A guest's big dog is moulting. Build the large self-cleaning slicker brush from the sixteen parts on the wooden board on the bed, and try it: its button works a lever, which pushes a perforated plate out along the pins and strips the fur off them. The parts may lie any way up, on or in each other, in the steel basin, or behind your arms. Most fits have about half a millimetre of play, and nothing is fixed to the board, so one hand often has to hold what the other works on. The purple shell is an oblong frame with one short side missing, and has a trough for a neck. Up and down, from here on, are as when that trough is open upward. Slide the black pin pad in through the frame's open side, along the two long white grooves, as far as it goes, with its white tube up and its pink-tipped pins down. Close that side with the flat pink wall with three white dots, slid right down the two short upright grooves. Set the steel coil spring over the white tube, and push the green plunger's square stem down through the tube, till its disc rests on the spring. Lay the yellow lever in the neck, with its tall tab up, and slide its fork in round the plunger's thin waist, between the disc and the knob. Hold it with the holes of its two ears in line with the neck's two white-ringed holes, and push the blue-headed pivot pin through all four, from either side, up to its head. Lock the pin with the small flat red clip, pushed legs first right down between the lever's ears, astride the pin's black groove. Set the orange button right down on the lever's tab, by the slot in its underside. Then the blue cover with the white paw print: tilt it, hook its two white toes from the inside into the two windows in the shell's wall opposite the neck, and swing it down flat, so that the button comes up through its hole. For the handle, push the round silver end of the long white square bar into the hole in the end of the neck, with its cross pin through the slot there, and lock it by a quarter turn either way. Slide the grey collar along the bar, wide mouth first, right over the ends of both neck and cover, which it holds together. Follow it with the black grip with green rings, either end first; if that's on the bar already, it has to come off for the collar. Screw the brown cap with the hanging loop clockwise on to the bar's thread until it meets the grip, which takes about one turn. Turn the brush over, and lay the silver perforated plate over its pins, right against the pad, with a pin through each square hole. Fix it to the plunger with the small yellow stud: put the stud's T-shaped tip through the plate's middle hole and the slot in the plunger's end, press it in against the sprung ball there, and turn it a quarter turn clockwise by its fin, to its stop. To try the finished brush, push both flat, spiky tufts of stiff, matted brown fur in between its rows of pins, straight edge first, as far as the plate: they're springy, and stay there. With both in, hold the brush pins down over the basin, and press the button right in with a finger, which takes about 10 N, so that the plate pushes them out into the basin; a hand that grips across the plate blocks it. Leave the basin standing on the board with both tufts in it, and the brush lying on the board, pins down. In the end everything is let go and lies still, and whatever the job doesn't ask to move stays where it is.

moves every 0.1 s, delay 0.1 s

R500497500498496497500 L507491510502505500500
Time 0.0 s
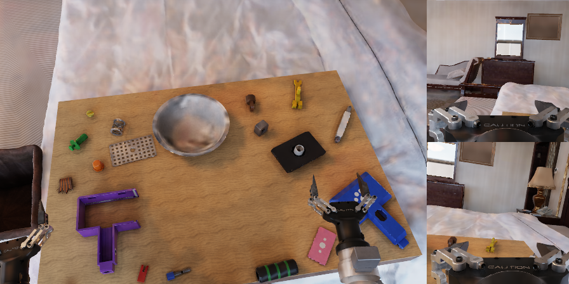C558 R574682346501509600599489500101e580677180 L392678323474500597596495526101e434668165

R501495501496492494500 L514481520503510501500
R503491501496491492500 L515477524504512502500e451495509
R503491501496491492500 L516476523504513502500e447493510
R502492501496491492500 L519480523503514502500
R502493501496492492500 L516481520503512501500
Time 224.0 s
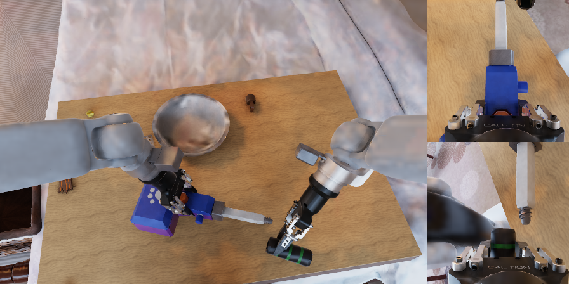C558 R537699302451568445521570568036e602577293 L490700329542590490474502403042e392587292

R497499503498502500490 L491498496501505505490
R495499503498502500490 L492498498501504505490
R495498503 L492499497501504505490
R496499503 L493499497501503504490
R495499503 L493499497501503504490
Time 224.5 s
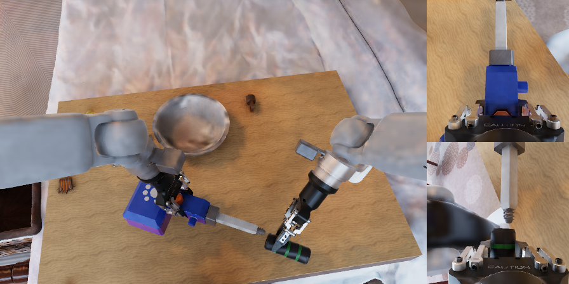C558 R535698304449566445523572565036e601578295 L486699327535593489467501406042e394583293

R494499502 L493499497500504504490
R496499501 L495500499500502503490
L497500501
L498501502
L499501501
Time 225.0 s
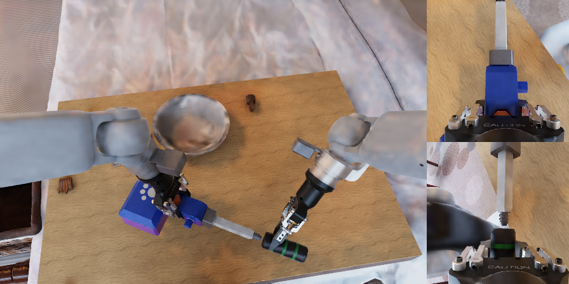C558 R534698304449566444523572565036e600578295 L485698326532594488464500407042e395582293

L498501501
L498501501
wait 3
R500501501
R500502501502501500490
R500503501503501500490
R500501500503500501490
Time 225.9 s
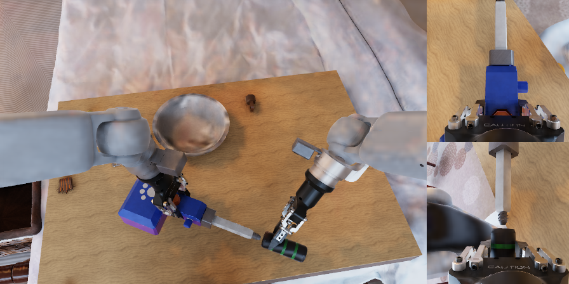C558 R534699305449567446524571567036e600578295 L485698326531594488464500407042e395582293

hold
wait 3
R501500499
hold
hold
hold
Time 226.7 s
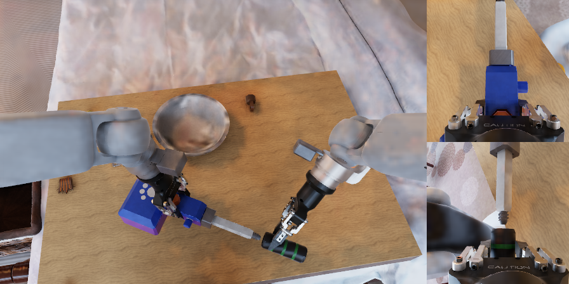C558 R534699305449568448523570568036e601578294 L485698326531594488464500407042e395582293

R497500501
R494500502
R493500502
R494500502e492497504
R493500502e491496504
R495500502
R494500503
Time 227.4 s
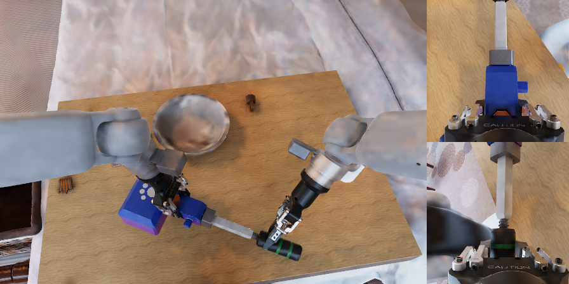C558 R531699305449568447523570568036e599577296 L485698326531594488464500407042e395582293

R493500504
R494500503
R494500502
R493500502
R493500502
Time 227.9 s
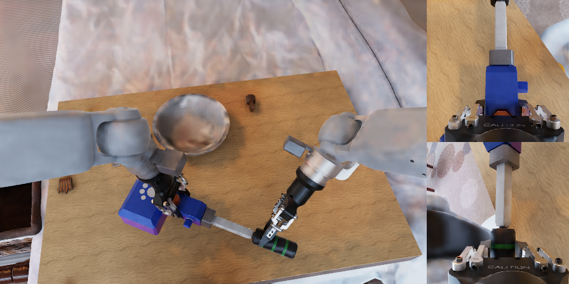C558 R528699307449568448523570568036e597577297 L485698326531594488464500407042e395582293

R493500502
R493500502e490497504
R494500502e490496504
R495500503
R493500504
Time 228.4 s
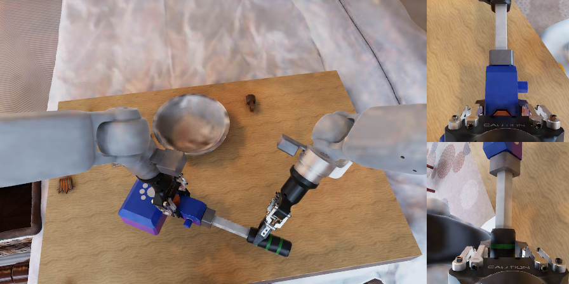C558 R525699308449568447523570568036e594577299 L485698326531594488464500407042e395582293

R493500503
R493500502
R493500502
R494500502
R494500502
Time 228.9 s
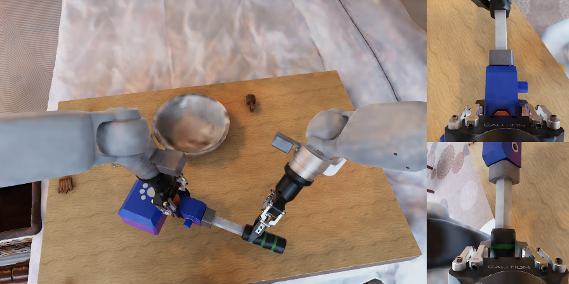C558 R522698309449568448523570568036e591577300 L485698326531594488464500407042e395582293

R492500502e491497503
R493500502e490496503
R495500502
R494499503
R494499503
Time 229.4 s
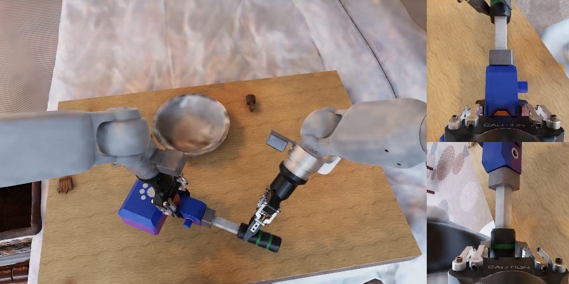C558 R519698310449568447523570568036e588577302 L485698326531594488464500407042e395582293

R493500503
R492500503
R493500502499500499490
R493500502e489498504
R492499502
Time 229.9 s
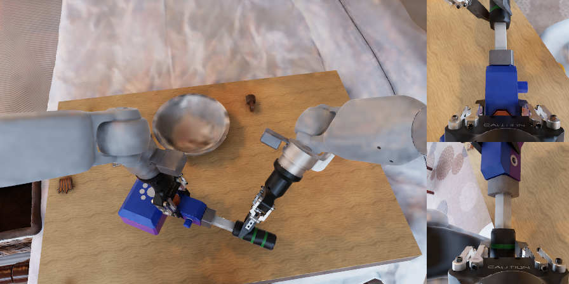C558 R516698311449568447524570567036e586577303 L484698326531594488464500407042e395582293

R494500502
R494499502
R492499502
R493500502
R493500502
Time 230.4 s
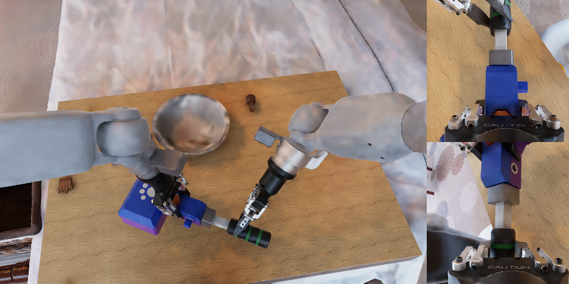C558 R514698312449568447523570568036e583577304 L484698326531594488464500407042e395582293

R493500502
R493500502
R493500502
R492499503499500500490
R493499502
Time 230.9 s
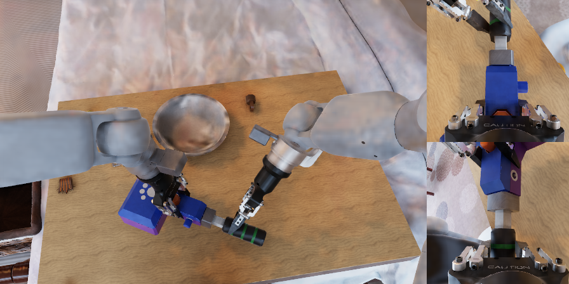C558 R511698314450568447524570567036e581577305 L484698326531594488464500407042e395582293

R493500502
R492500503
R492500502
R493499502
R493499502499500500490
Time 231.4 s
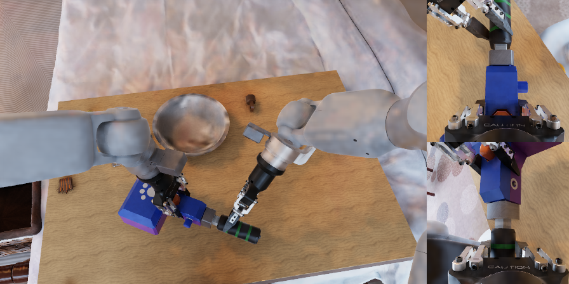C558 R508698315450568447524570567036e579578306 L484698326531594488464500407042e395582293

R493500502
R492500502
R492499503
R493499502
R496500501
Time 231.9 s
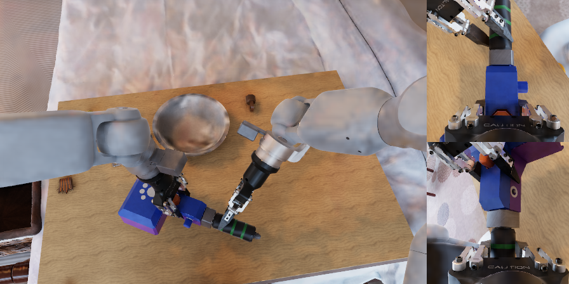C558 R505698316450568446523571567036e577579307 L484698326531594488464500407042e395582293

R498500501
R498500501
R498499500
R498499500
R498499500
R498499500
R498499500
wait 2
R498499500499500500514
R498499500499500500513
R500500500500500500510
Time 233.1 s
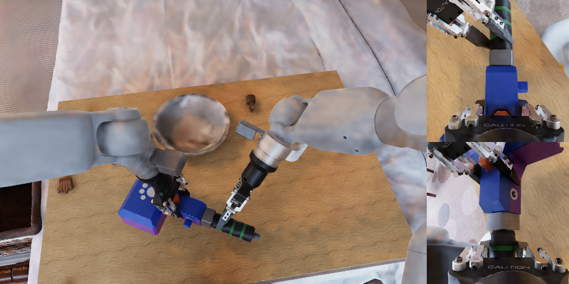C558 R504697316449567446523571566045e577579307 L484699326531594488464500407042e395582293

R503502499
R503502499
R502501500
hold
R511487510501498499500
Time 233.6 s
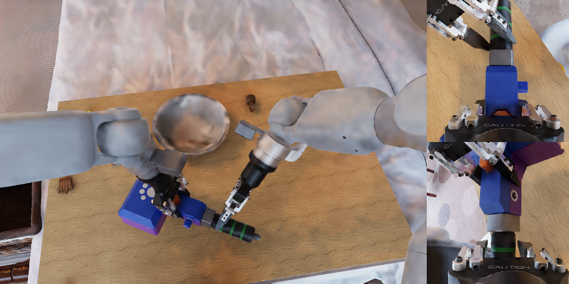C558 R504698316450567446524571566047e576578307 L484699326531594488464500407042e395582293

R521473520502497499500
R518472523507493498500
R514479516510488497500
R508484510511485497500
R506486511511485497500
